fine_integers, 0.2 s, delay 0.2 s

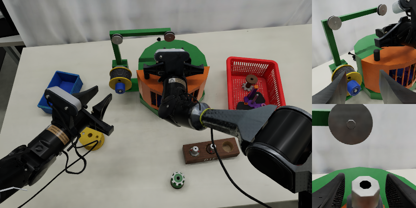R 474 -36 199, 99 -4 -16, -4 -100 -1, 45. L 305 151 236, 84 -49 -21, -52 -85 -7, 34. Camera -6 8 716, 51 1 -86, -1 -100 -2
47441,-3588,19921,23743,-601,20243,4485,30522,15075,23616,21437,-6610,17644,3396

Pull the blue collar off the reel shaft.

41427,-2896,23085,24771,-879,20548,4492,29877,19621,24572,24892,-2879,14956,3504
